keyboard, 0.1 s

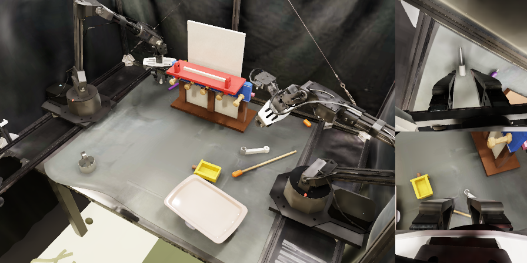R 197 641 746, -38 82 43, 72 -2 69, 18. L -174 834 1279, 0 99 17, 100 0 1, 32. Camera 855, 0 68 74, 100 0 0

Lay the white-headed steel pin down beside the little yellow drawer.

L> f1
